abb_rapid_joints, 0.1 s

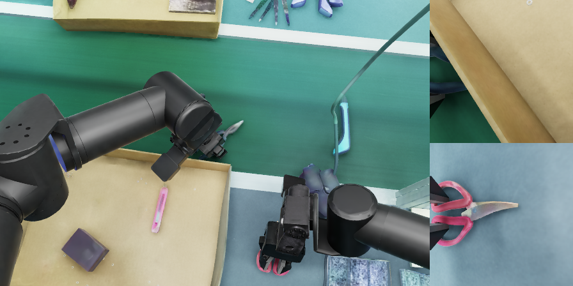R joints -49 -43 93 -103 -156 21 -73, 193 -114 17, -42 5 -91, -13 -99 0, 24. L joints -62 18 -85 -64 -96 -58 -21, 463 54 1, 19 -14 -97, 62 78 1, 53. Camera 155 11 860, 34 4 -94, 11 -99 0
T_ROB_R: MoveAbsJ [-49.1,-43.4,92.8,-102.6,-156.5,21.4,-72.9], vmax, fine, tool0;
T_ROB_R: g_MoveTo 24.1;
T_ROB_L: MoveAbsJ [-62.2,17.7,-85.5,-64.5,-95.8,-57.5,-20.8], vmax, fine, tool0;
T_ROB_L: g_MoveTo 53.4;

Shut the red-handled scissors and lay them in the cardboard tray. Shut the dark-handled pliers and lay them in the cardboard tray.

T_ROB_R: MoveAbsJ [-49.3,-43.9,92.7,-103.4,-156.8,21.2,-73.2], vmax, fine, tool0;
T_ROB_R: g_MoveTo 4.7;
T_ROB_L: MoveAbsJ [-62.4,18.0,-85.1,-65.2,-95.1,-58.1,-21.5], vmax, fine, tool0;
T_ROB_L: g_MoveTo 32.0;
